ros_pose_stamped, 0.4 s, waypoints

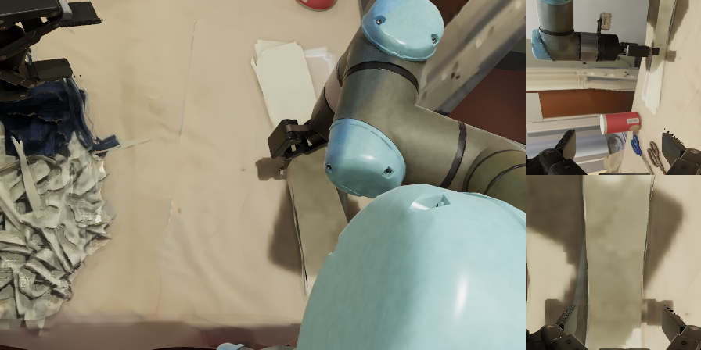R 383 -305 39, 0 0 -100, -10 99 0, 88. L 424 0 235, 34 -90 -27, -8 26 -96, 88. Camera 3 2 858, 39 -25 -89, -10 -97 23
right_pose: {position: {x: 0.3827, y: -0.3048, z: 0.0386}, orientation: {x: 0.051, y: -0.999, z: 0.002, w: 0.000}}
right_gripper: {position: 0.0876}
left_pose: {position: {x: 0.4239, y: 0.0002, z: 0.2351}, orientation: {x: -0.139, y: 0.786, z: -0.592, w: 0.114}}
left_gripper: {position: 0.0876}

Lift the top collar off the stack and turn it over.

right_pose: {position: {x: 0.3829, y: -0.3049, z: 0.0384}, orientation: {x: 0.051, y: -0.999, z: 0.003, w: 0.001}}
left_pose: {position: {x: 0.4159, y: -0.0026, z: 0.2331}, orientation: {x: -0.138, y: 0.784, z: -0.595, w: 0.106}}
